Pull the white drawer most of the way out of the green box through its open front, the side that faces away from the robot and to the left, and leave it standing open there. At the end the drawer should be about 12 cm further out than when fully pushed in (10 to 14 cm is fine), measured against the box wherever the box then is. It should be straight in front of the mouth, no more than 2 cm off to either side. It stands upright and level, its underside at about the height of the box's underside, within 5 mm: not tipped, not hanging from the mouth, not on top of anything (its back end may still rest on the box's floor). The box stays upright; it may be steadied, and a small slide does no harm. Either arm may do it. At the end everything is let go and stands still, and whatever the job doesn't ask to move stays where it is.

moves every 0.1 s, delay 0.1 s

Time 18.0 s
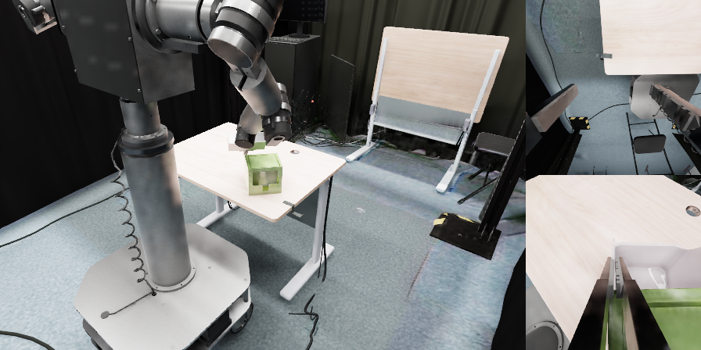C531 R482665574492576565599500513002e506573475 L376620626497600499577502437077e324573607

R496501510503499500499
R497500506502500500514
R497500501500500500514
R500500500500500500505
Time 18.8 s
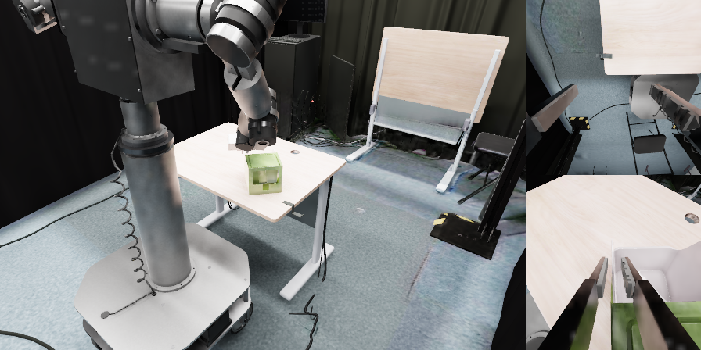C531 R481665577491573568599500513015e501574474 L376620626497600499577502437077e324573607

R501502488491500499500
R506502486490500498500
R505501490493500499500
R503500497498500499484
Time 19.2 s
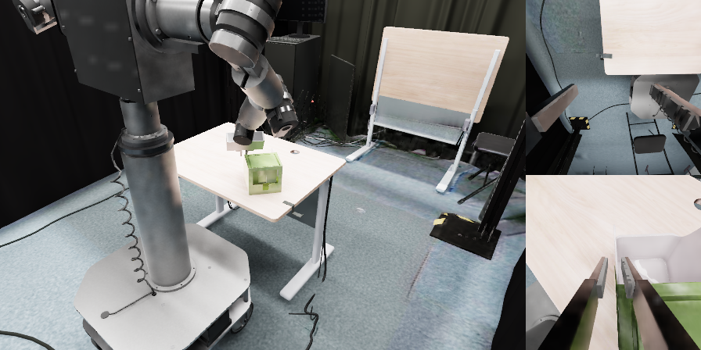C531 R481666572491580559599501514015e507568480 L376620626497600499577502437077e324573607

R500499500500500500484
hold
hold
hold
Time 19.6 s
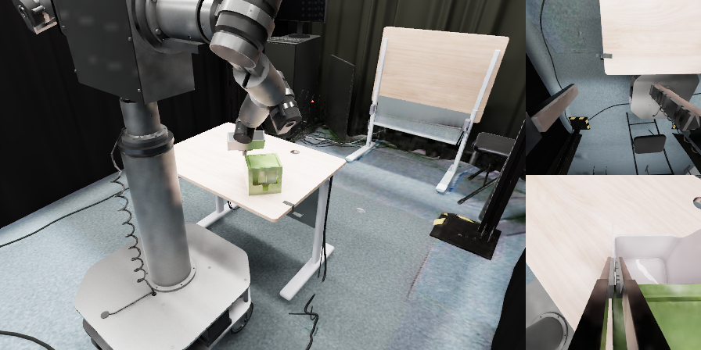C531 R481666572491581558599500514002e508567481 L376620626497600499577502437077e324573607

R499499503503500500498
R499497505507500501499
R499499506507500501499
R500500507506500500499
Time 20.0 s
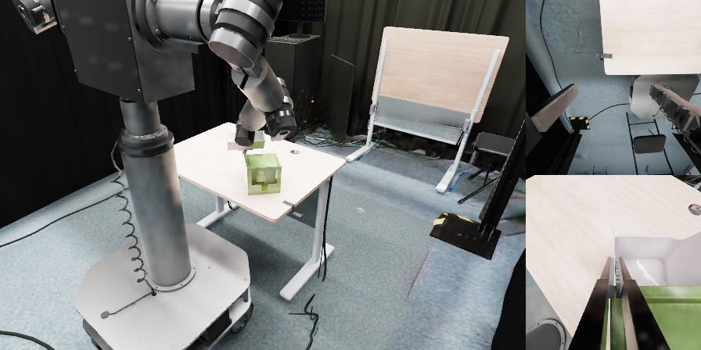C531 R482665573491577563599500513002e507571477 L376620626497600499577502437077e324573607

R498500508504500501499
R497500509503499501499
R498500506501500500514
R497500501500500500514
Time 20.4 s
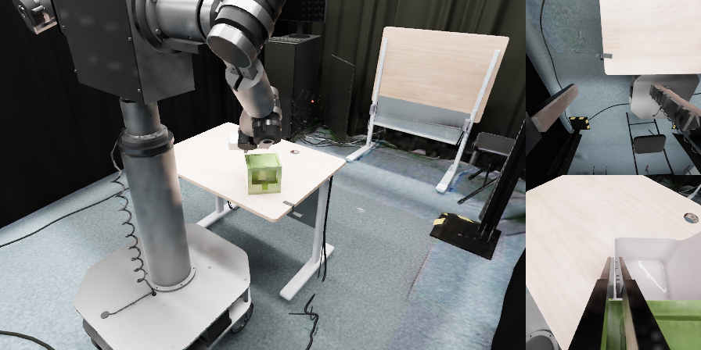C531 R482665577491574567599500513006e502575474 L376620626497600499577502437077e324573607

R499500500500500500505
hold
hold
hold
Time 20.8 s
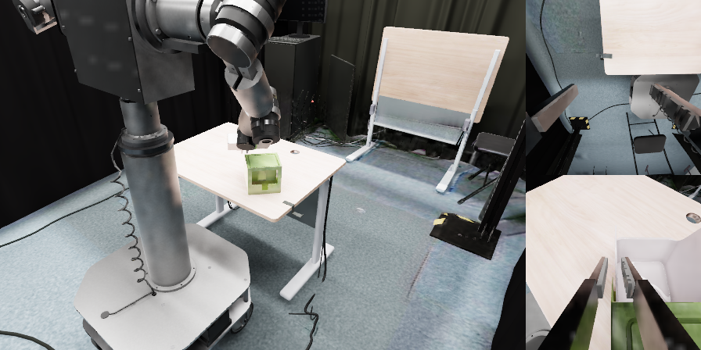C531 R481665577491574567599501513015e501574475 L376620626497600499577502437077e324573607

R501501494497500500500
R502502487494500499500
R505502486493500498500
R504501491495500499500
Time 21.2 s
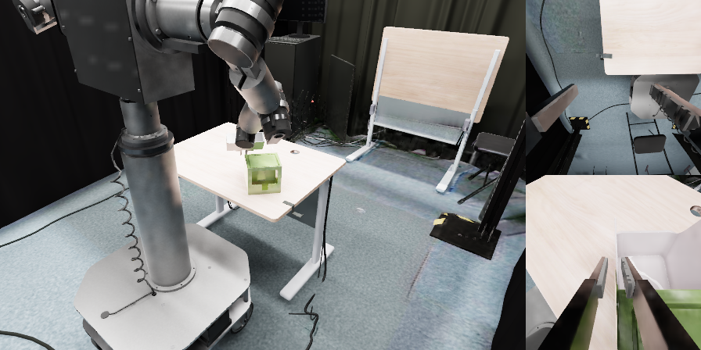C531 R480666573491577563599501513015e506572477 L376620626497600499577502437077e324573607

R502500497498500500484
R501500499500500500484
hold
hold
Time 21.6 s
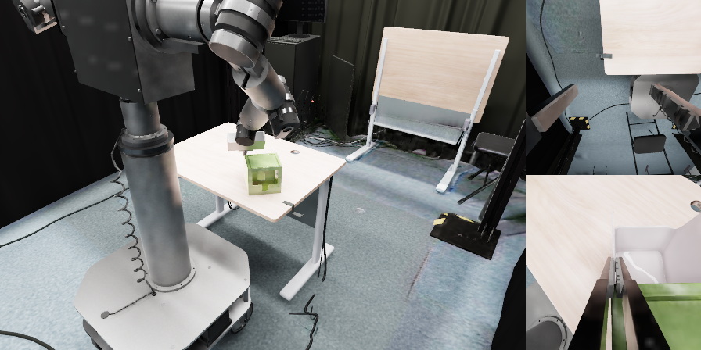C531 R481666572491579561599501514002e508569478 L376620626497600499577502437077e324573607

hold
R500499503503500500499
R499498506505500501499
R499499506505500501499
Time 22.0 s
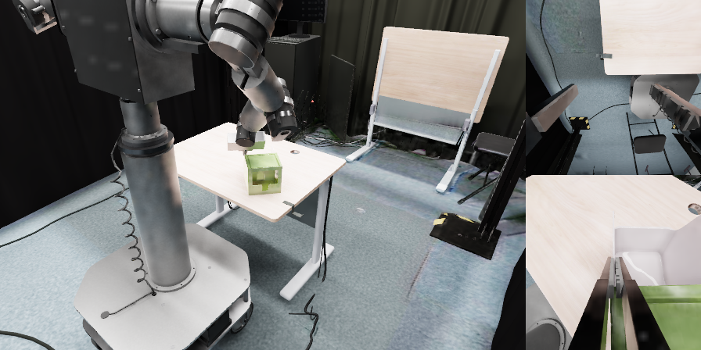C531 R481665573491577563599500513002e508571477 L376620626497600499577502437077e324573607

R498499507504500500499
R497500507
R498500508502499500499
R499503505
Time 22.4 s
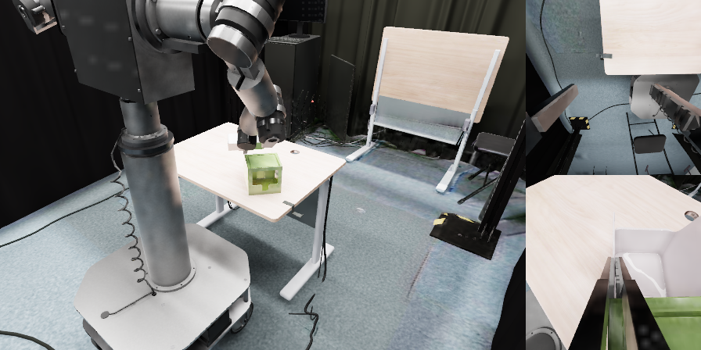C531 R482665576491574567599500513002e503574475 L376620626497600499577502437077e324573607

R498506500
R499503499500500501514
R499501499500501501514
R500500500500500500506
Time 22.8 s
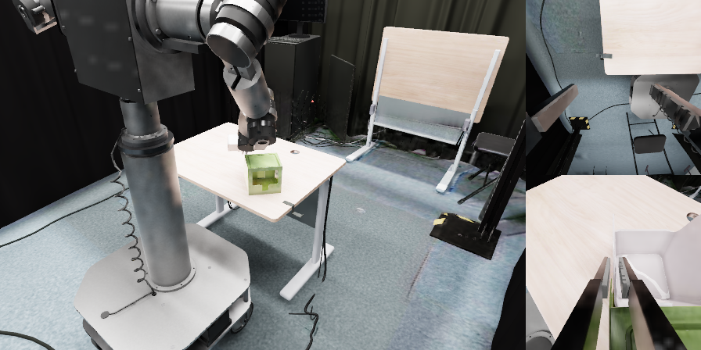C531 R481666577490573567599500513012e499575474 L376620626497600499577502437077e324573607

hold
hold
hold
R501483495497500499512
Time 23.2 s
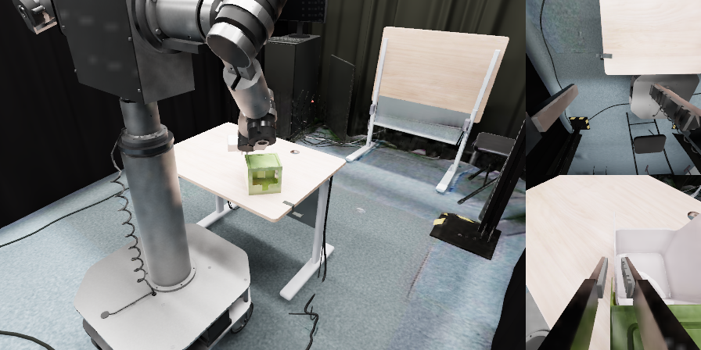C531 R481667577490573567599501514015e501574475 L376620626497600499577502437077e324573607

R501465490494500499512
R517456494491502498540e554442532
R522455502490502498540
R522453506490502498530
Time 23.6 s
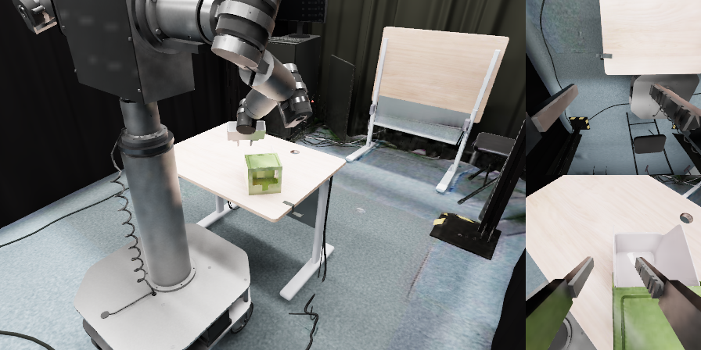C531 R483653574491580560599501513057e517559483 L376620626497600499577502437077e324573607

R520452506490502498511
R511473503494502499500
R502495498498502502500
hold
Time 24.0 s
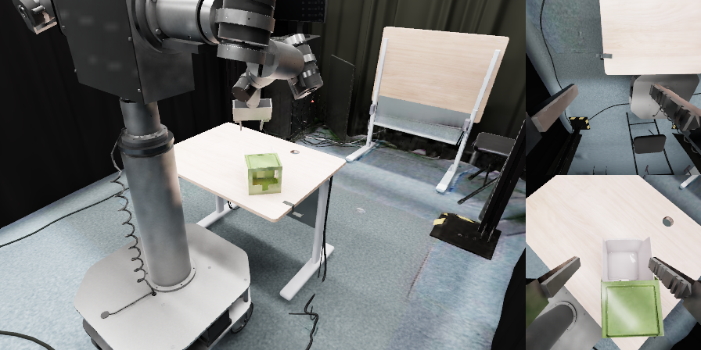C531 R488638576494586551599500511077e521544489 L376620626497600499577502437077e324573607

hold
hold
hold
R499506499500500500469
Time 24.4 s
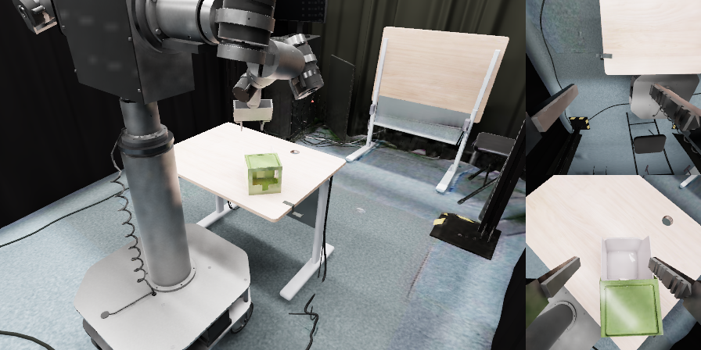C531 R489638576494586551599500511077e522544489 L376620626497600499577502437077e324573607

R497512498500499500469
R497514497500499500488
R497514497e497523490
R497514497500499500500e496527488
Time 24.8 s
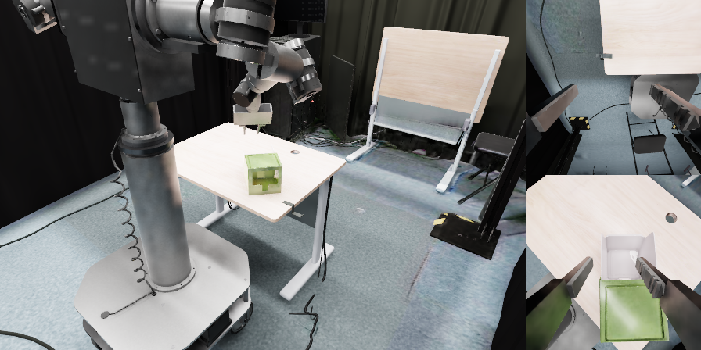C531 R488643575493586551599500512048e521548488 L376620626497600499577502437077e324573607

R497515495
R497514496500499500500
R497510497
R497510498500499500500e495515492
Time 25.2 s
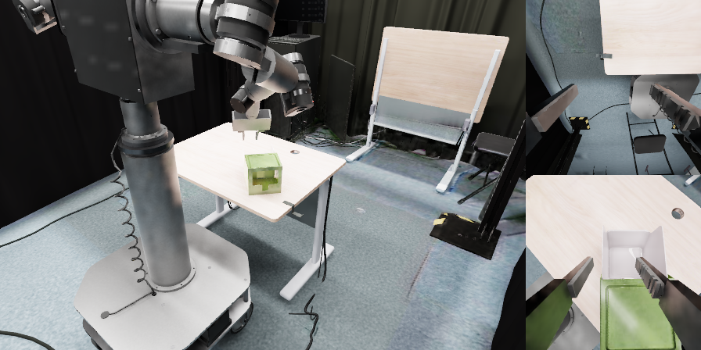C531 R487648574493586551599500513047e519555485 L376620626497600499577502437077e324573607

R497512498500498500500e493518491
R496514496
R497512497
R498510497500499500500
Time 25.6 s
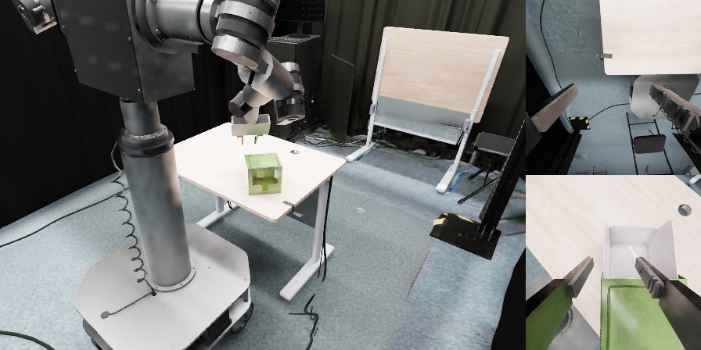C531 R486653573492586551599500515047e516560482 L376620626497600499577502437077e324573607

R498509498
R498508498
R498507498501499500500e496509495
R499507499e496508495
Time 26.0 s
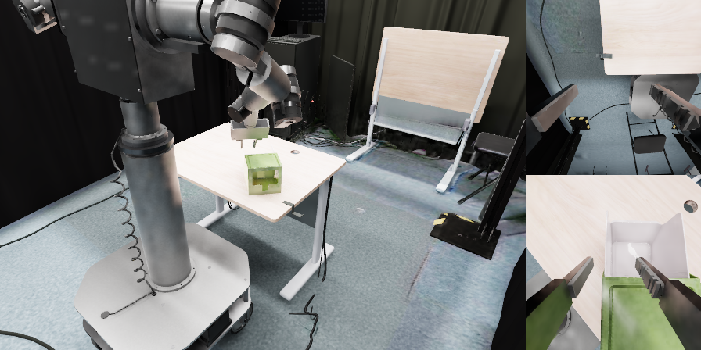C531 R485657572492586551599500516047e514563482 L376620626497600499577502437077e324573607

R498507498
R498505499
R499505499
R500504500
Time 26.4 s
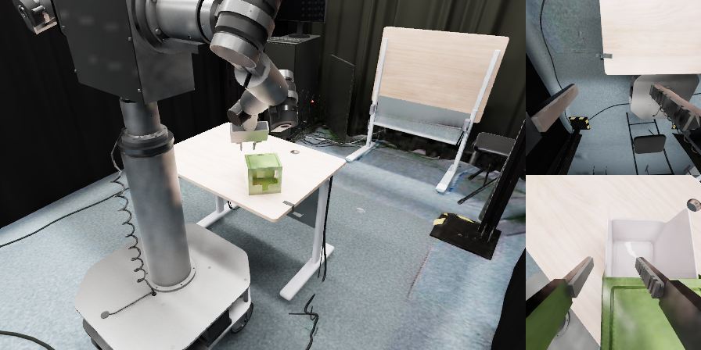C531 R484659571491585551599500517047e512565480 L376620626497600499577502437077e324573607

R500504501
R500504501
R499503501
R499503501
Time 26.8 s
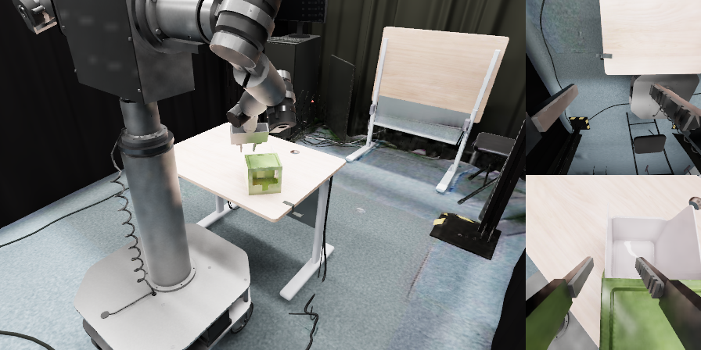C531 R484661572491585551599500517047e510565481 L376620626497600499577502437077e324573607

R500503501
R500502500
R500502500
R500503501
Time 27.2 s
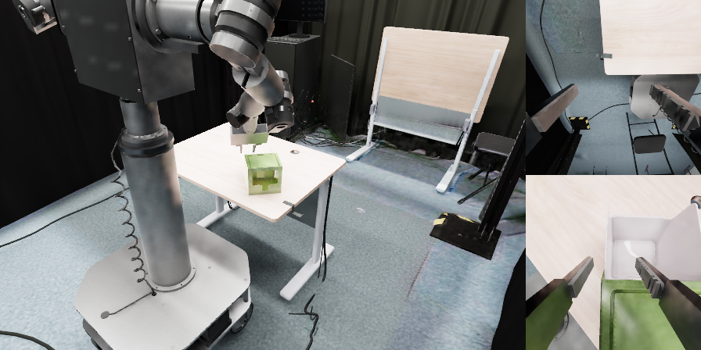C531 R484662572491585551599500517047e509566481 L376620626497600499577502437077e324573607

R500503501
R499502501
R499502501
R500502501
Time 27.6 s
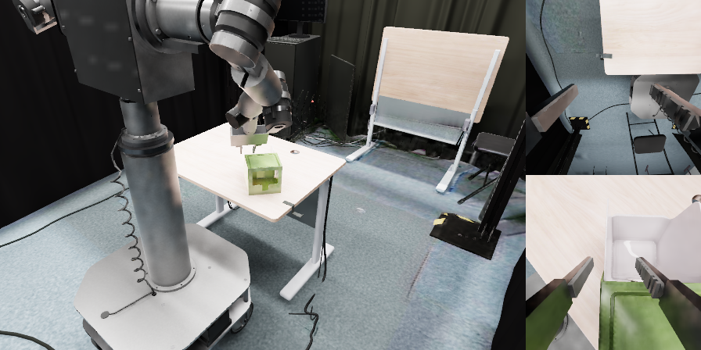C531 R484663572491585551599500517047e507566481 L376620626497600499577502437077e324573607

R500502500
R500502501
hold
hold
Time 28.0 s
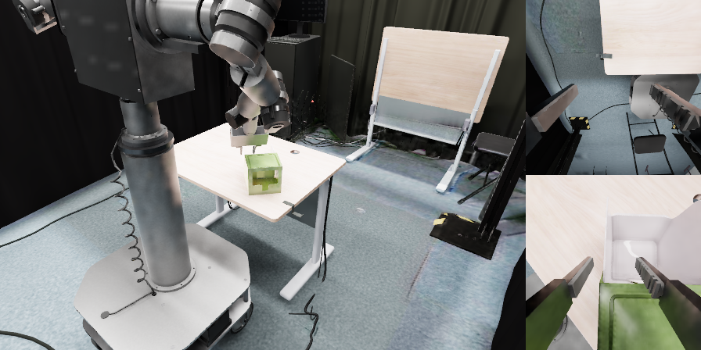C531 R484664573491585551599500517047e505566482 L376620626497600499577502437077e324573607

Re501496503
Re501496503
hold
hold
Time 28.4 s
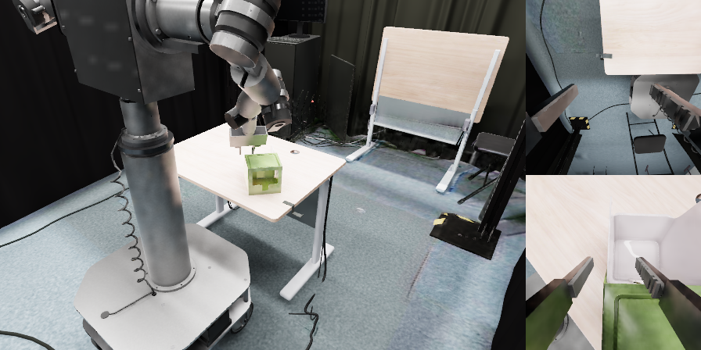C531 R483664573491585551599500517047e505565482 L376620626497600499577502437077e324573607

hold
hold
hold
hold
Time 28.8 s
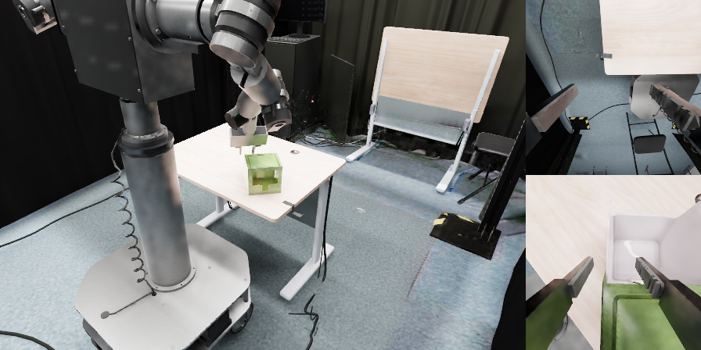C531 R484664573491585551599500517047e505566482 L376620626497600499577502437077e324573607

R496505500506499502468
R493510500512499503468
R496509497507498501472
R497504497501498500481
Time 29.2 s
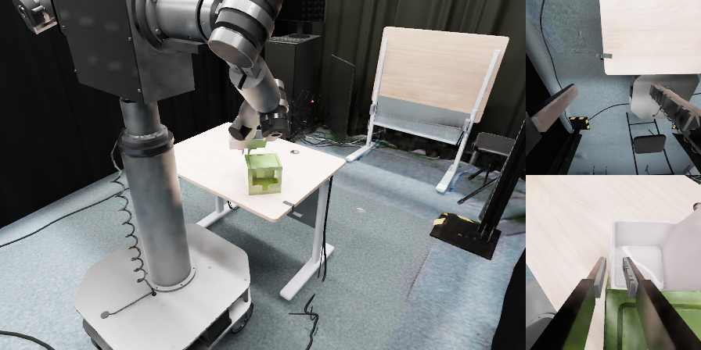C531 R482666573488580559598501518010e506571477 L376620626497600499577502437077e324573607

hold
hold
hold
R500499503503501500498
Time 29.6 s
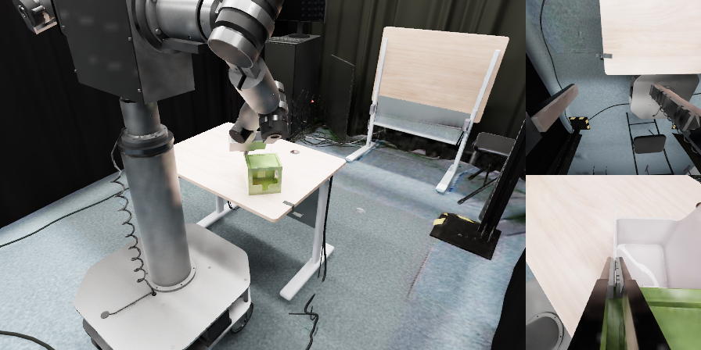C531 R482667573488579559598501519002e505572476 L376620626497600499577502437077e324573607

R499497506505500501498
R498499507505499501499
R498499509504500501499
R496499509503500501499
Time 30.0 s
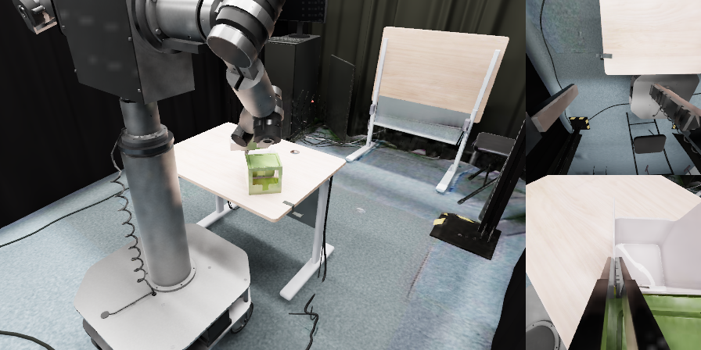C531 R483666576488575565598501518002e503574475 L376620626497600499577502437077e324573607

R497499510
R498502506
R500504503
R500503500501500500514
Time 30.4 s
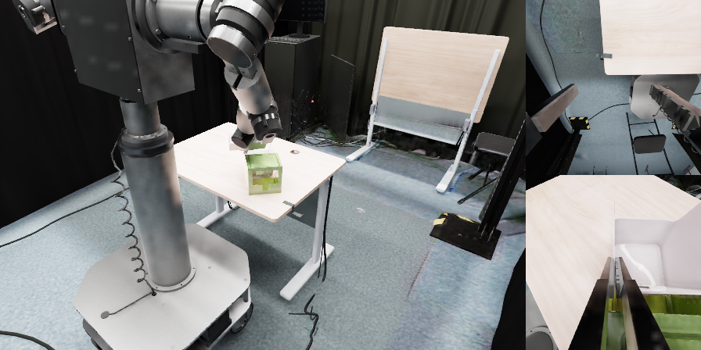C531 R481667578487574566598501518002e497573477 L376620626497600499577502437077e324573607

R501500500501500500514
R499501499500500500505
hold
hold
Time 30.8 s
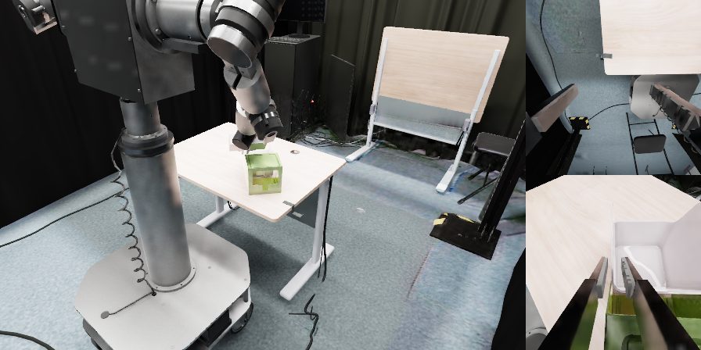C531 R481667578487573567598501518015e495573477 L376620626497600499577502437077e324573607

hold
R501482495497500499513
R502465490494500499513
R514443501493501498540e570467510
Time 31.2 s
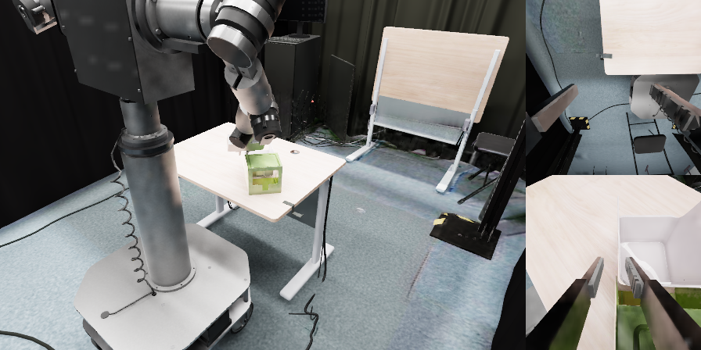C531 R479665575486576563598503518026e501571478 L376620626497600499577502437077e324573607

R525440509492502497540e549450525
R523452505490502497530
R519454504490502498510
R511473503494501499500
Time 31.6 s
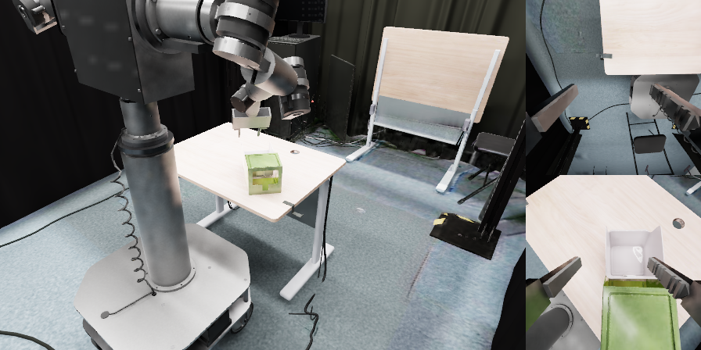C531 R487643577490584553599501517076e519556484 L376620626497600499577502437077e324573607

R503492501e501499500
Re500507496
hold
hold
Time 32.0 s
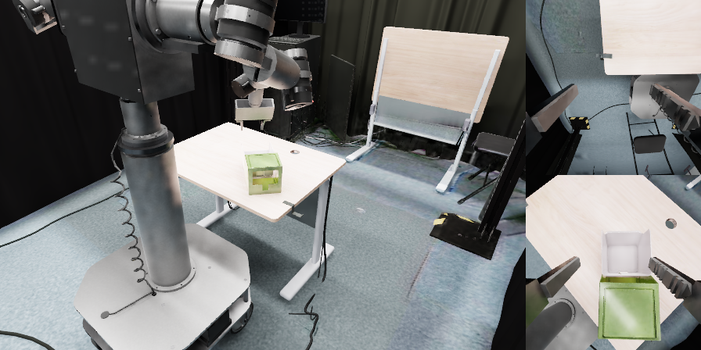C531 R489638578491586550599501516077e521551486 L376620626497600499577502437077e324573607

hold
hold
hold
hold
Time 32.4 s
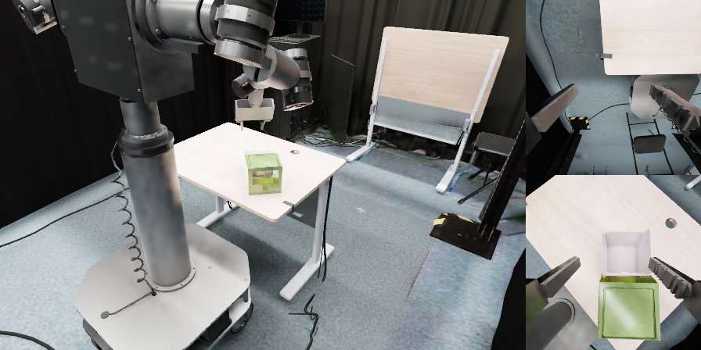C531 R489639577491586550599501516077e521551486 L376620626497600499577502437077e324573607

hold
hold
hold
hold
